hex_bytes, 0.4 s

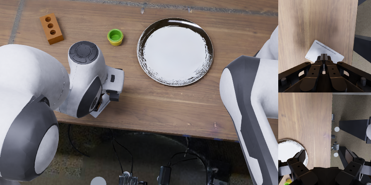R 270 800 294, 0 100 1, -10 0 -99, 85. L -129 1073 374, 0 100 -1, -11 -1 -99, 1. Camera 1109, 0 94 35, 100 0 0

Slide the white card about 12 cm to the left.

8008008008008008000057FE7FB868813801810FEA
